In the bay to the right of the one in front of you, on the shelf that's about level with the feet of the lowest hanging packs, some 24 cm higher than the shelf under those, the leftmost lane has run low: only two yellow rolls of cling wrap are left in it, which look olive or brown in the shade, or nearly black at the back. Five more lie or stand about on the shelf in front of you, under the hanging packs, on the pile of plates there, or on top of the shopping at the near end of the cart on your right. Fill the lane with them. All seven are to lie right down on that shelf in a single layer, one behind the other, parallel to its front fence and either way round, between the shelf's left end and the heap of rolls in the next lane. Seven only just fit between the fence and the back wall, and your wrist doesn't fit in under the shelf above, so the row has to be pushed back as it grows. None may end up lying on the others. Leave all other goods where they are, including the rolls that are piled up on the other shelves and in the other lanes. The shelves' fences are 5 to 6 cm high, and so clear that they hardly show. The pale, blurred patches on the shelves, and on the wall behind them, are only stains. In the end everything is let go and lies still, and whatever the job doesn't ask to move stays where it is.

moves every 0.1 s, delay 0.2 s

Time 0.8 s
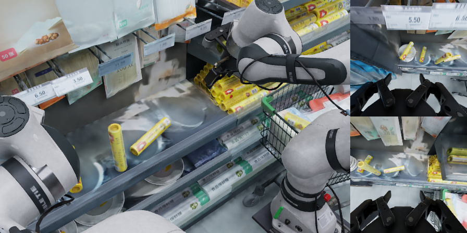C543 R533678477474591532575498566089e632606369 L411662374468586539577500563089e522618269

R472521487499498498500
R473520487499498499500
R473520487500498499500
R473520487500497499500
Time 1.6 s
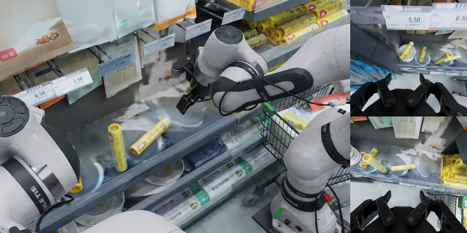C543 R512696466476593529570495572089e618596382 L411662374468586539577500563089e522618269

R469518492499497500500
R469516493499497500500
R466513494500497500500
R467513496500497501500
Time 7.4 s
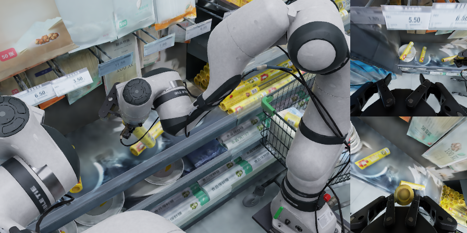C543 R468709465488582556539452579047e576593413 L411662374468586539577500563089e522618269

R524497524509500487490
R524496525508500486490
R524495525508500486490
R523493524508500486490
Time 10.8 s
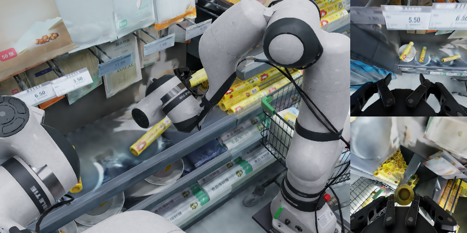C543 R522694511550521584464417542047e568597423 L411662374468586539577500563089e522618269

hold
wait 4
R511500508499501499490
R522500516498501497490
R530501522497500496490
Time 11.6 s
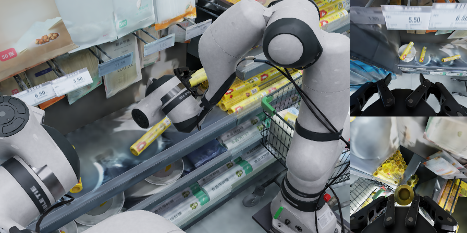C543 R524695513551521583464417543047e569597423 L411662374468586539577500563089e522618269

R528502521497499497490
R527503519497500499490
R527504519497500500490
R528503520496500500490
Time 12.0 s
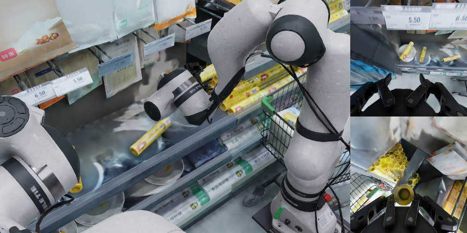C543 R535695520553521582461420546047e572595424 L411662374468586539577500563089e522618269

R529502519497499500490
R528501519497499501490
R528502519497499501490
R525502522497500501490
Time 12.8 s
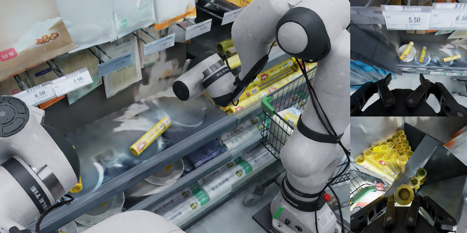C543 R555697539553528580462423552047e579594426 L411662374468586539577500563089e522618269

R484502524
R482500523500500501490
R483500523
R484501523501500501490
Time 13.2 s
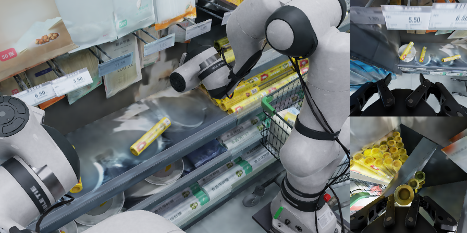C543 R549698549552529580462423552047e576597432 L411662374468586539577500563089e522618269

R484501523
R483501524502500502490
R483500524502500502490
R483501523502499502490
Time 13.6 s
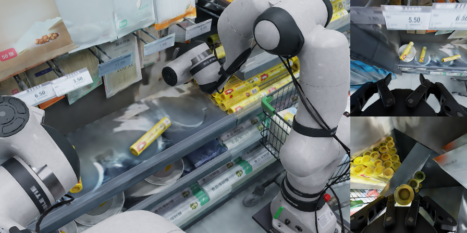C543 R542698559552528581464421550047e571602439 L411662374468586539577500563089e522618269

R483501523502498502490
R485501520502498502490
R487501517502497501490
R493501508501498501517
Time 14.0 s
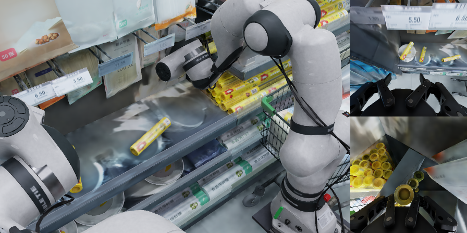C543 R536698567550526583465419547047e568605444 L411662374468586539577500563089e522618269

R498501502500499501517
R500502499499500501517
R500504499499500501511
R492503493500499503500
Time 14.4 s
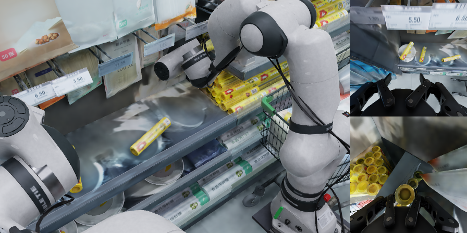C543 R534698569548525584464418545062e566607445 L411662374468586539577500563089e522618269

R485503487501499505500
R479501482502498505500
R480500481502498504500
R481500482502498504500
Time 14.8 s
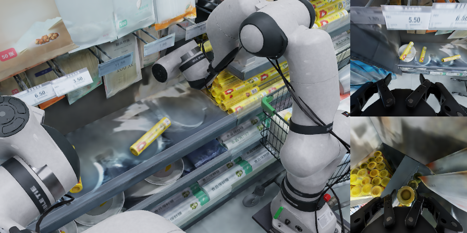C543 R528699565545526585468416543064e565606444 L411662374468586539577500563089e522618269

R482499483502498504500
R490499489501499503461
R497500495500500501461
R503500500499500500463
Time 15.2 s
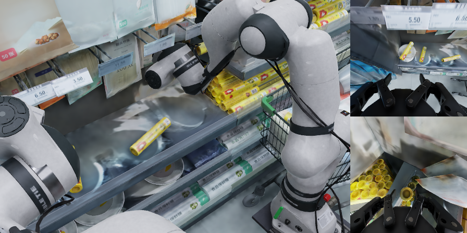C543 R520698559542525587470413539062e564606442 L411662374468586539577500563089e522618269

R502500500499500500474
R511498505500500501484
R520497510502500502494
R526497515502500502500
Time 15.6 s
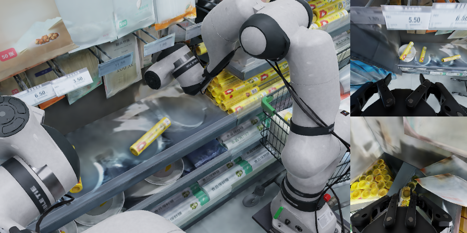C543 R522697560542525587471413539025e565605441 L411662374468586539577500563089e522618269

R524499514502500502500
R512499508
R511500506501499501500
R512500506
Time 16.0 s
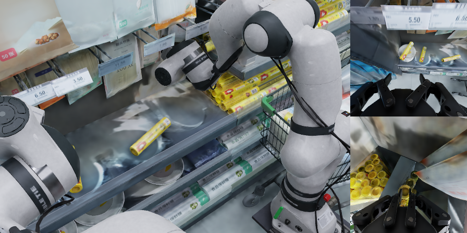C543 R531696566542523588473411536025e568604442 L411662374468586539577500563089e522618269

R515501508501499501500
R510502506
R507501504
R506501503
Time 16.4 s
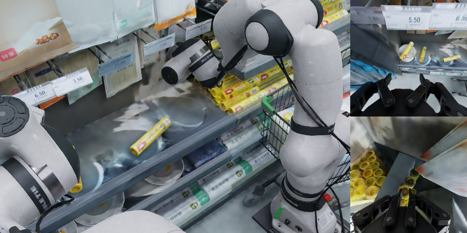C543 R536696569542521588473410535025e569604443 L411662374468586539577500563089e522618269

R507501504500500502500
R506501504
R506501504
R506501504
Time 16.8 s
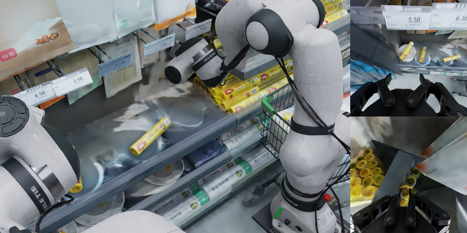C543 R538696570542521588474410534025e570604443 L411662374468586539577500563089e522618269

R504501502
hold
hold
hold
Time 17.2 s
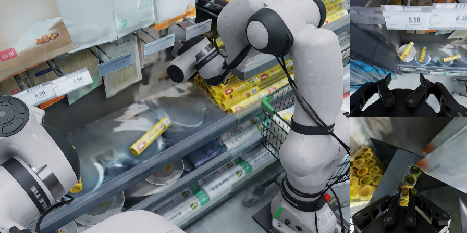C543 R540696572542522588474410534025e570604443 L411662374468586539577500563089e522618269

hold
hold
hold
hold
hold
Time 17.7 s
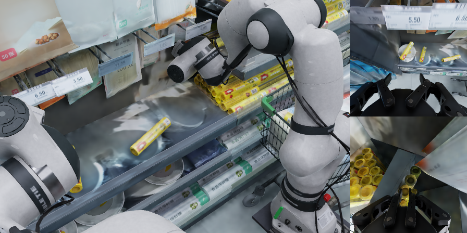C543 R539696571541522588474410535025e570604443 L411662374468586539577500563089e522618269

hold
R490502491499499499500
R479503483
R473507476497499497540
R476509476495499496540
R479514478494499496540
R480514479494499496540
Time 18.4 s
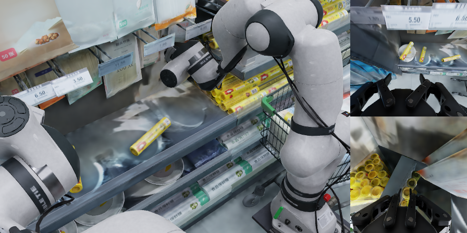C543 R530699563539525588471412538037e568604441 L411662374468586539577500563089e522618269

R479515477493498495531
R479515477493498495522
R480515477493498496512
R479516477493498496500
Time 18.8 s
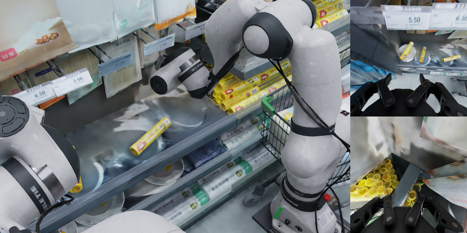C543 R521705553538531587464418545075e565604440 L411662374468586539577500563089e522618269

R479515477492498495500
R480514477492498495500
R480515477492498496500
R480515476493497496500
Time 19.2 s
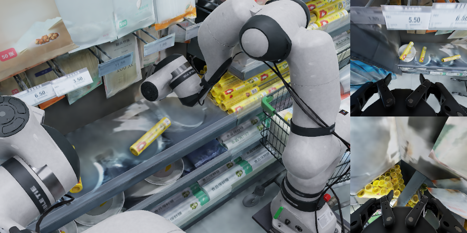C543 R512711543537539585457426552078e562605439 L411662374468586539577500563089e522618269

R480515476492497496500
R480515476492497495500
R479515477492497495500
R479516476492497496500
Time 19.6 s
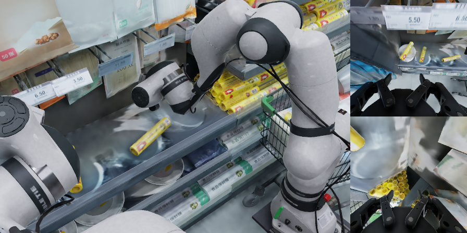C543 R504718533535546582450436558078e559606438 L411662374468586539577500563089e522618269

R480515475492497496500
R481514476492497496500
R481515476492497496500
R480515475491497496500
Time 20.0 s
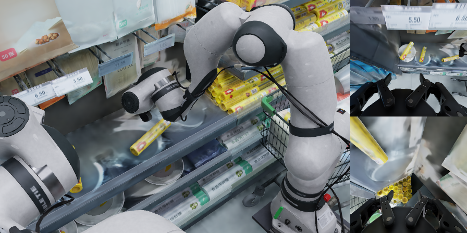C543 R496724522533553578443445562078e556608437 L411662374468586539577500563089e522618269

R480514475491497496500
R480514475492496496500
R481515475492496496500
R481516474491496496500
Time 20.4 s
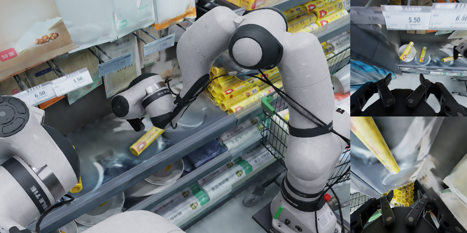C543 R487730510532562572436458564078e552611437 L411662374468586539577500563089e522618269

R481514474491496496500
R481514474491496496500
R481515473491496496500
R481514474491496496500
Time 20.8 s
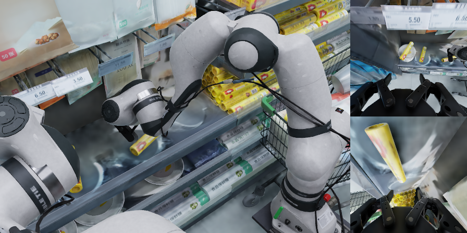C543 R480736500531568566431468565078e549613437 L411662374468586539577500563089e522618269

R482514474491496496500
R482514473491496497500
R489508485495498498500
R491507487496498498500
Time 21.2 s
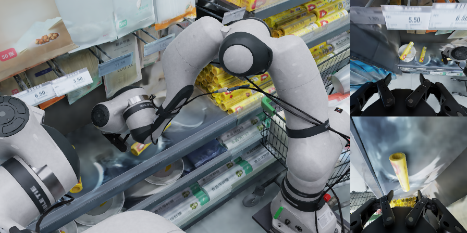C543 R472741489530575559425480563078e546616437 L411662374468586539577500563089e522618269

R491508486495498497500
R488510482494498498500
R493505490497499498500
R496504493497498499500
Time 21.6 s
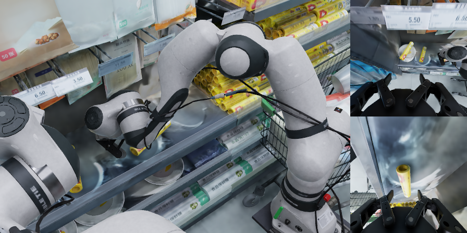C543 R468744483530578555423486562078e544618437 L411662374468586539577500563089e522618269

R496504492497498499500
R494506491496499499500
R495505493497499499500
R496504495
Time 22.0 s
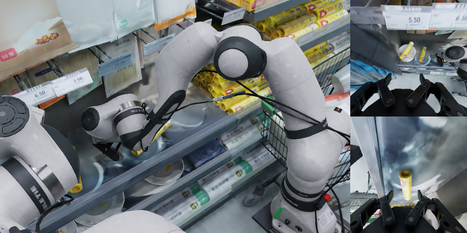C543 R466745480529580553421489561078e543620437 L411662374468586539577500563089e522618269

R497503494498499499500
R497504493
R496504494498499498500
R497503497
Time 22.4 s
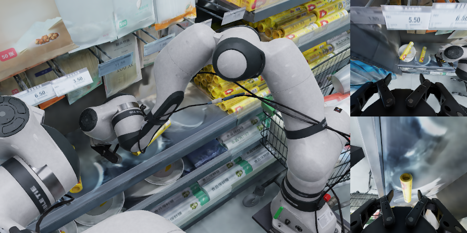C543 R465747477529581551420491560078e542621437 L411662374468586539577500563089e522618269

R499502499
hold
hold
hold
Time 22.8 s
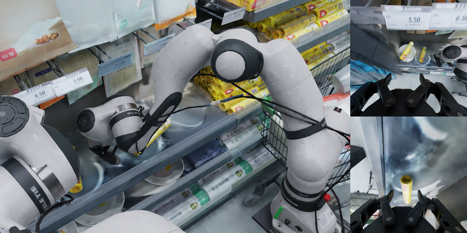C543 R464748477530581550420493559078e540623438 L411662374468586539577500563089e522618269

R502511505498500499500
R504520512497500497500
R505526515497500497500
R504525513498500497500
R502518508498500498500
R502515507
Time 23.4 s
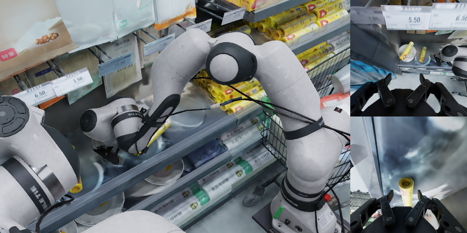C543 R467756481533582547420498560078e539627441 L411662374468586539577500563089e522618269

R501508505499500500460
R500503501500499500460
R499499500500499500460
R499499499500500500460
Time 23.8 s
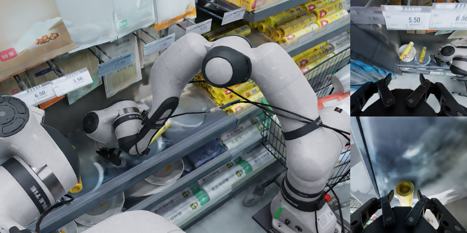C543 R468760483534582546420500560065e538630442 L411662374468586539577500563089e522618269

R500500500500500500460
R500500500500500500460
R500500500500500500460
R500500500500500500460
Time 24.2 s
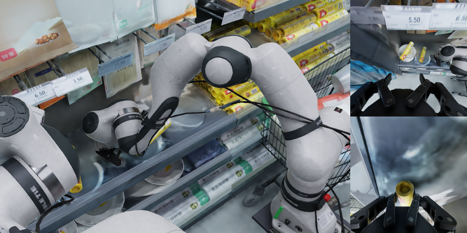C543 R467760483534582546420500560046e538629442 L411662374468586539577500563089e522618269

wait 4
R502484502504500503490
R503469504507501506490
R513455515512502510490
R521456524514503511490
